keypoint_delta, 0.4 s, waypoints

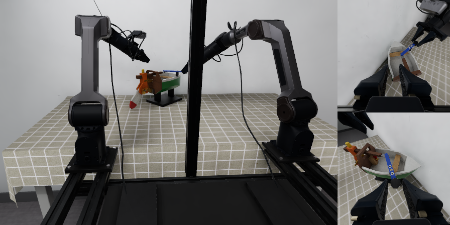R 85 202 1072, -70 63 33, 42 0 91, 34. L -114 153 1072, 67 56 48, 58 -1 -81, 25. Camera 375, 0 37 93, 100 0 0

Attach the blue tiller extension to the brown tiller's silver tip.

R527470490498500495502500503 L500500500497500504502500496
